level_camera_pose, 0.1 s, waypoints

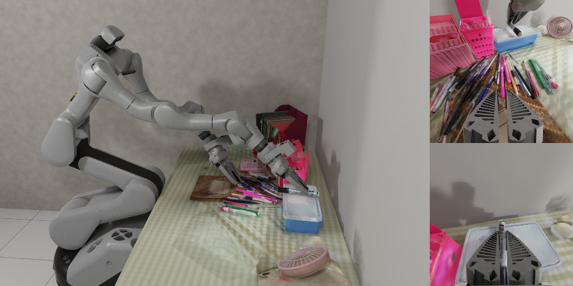R 365 763 1543, 71 68 -20, -28 0 -96, 18. L 99 825 1762, 56 76 -32, -50 0 -87, 21. Camera 880, 0 34 94, 100 0 0
R591691636571568480472500404018 L525706690556576468450500413021

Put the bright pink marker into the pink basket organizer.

R591691636570568480472500404000 L525706690556576468450500413022
